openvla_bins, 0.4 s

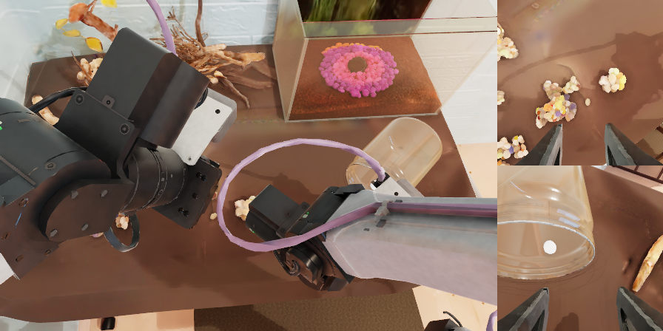R 189 77 531, 61 -17 77, 62 71 -33, 47. L -67 12 425, 21 2 98, 86 47 -20, 28. Camera 554, 4 -47 -88

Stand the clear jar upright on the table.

128 128 128 128 128 129 134 127 128 128 128 128 128 81
